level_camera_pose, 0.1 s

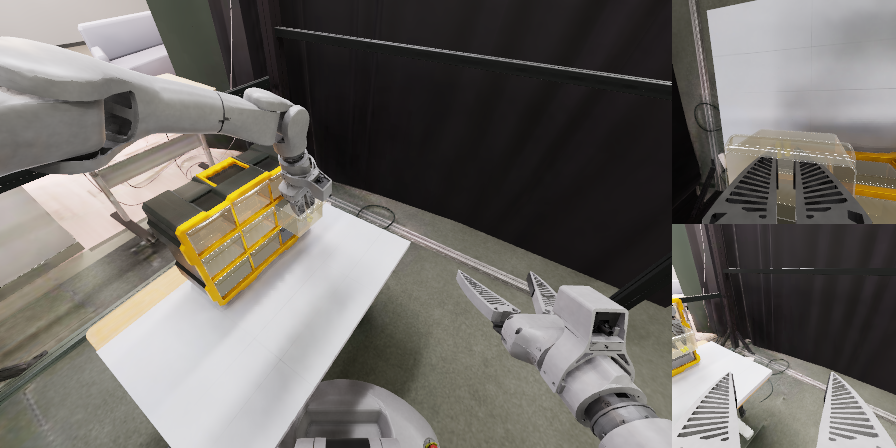R 298 424 290, 3 36 93, 100 0 -3, 119. L -88 552 608, 4 97 24, -58 22 -79, 21. Base. Camera 707, 0 70 71, 100 0 0
R574606322503536593600500497119 L478638402504597524442522421021 B500500500

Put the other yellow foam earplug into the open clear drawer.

L478635401503597525442522422023
